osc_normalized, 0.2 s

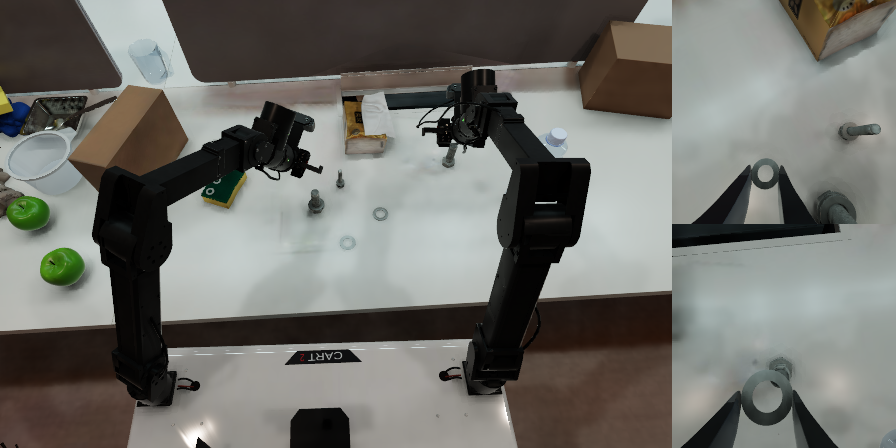R 501 -320 107, 51 -4 -86, -8 -100 0, 36. L 466 42 86, 50 -27 -82, -47 -88 0, 19. Camera -130 -44 832, 50 0 -87, -3 -100 -2

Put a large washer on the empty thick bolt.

[0.016, -0.036, -0.079, 0.001, 0.026, -0.002, 1.00, -0.016, -0.171, 0.016, 0.015, 0.028, -0.069, 1.00]
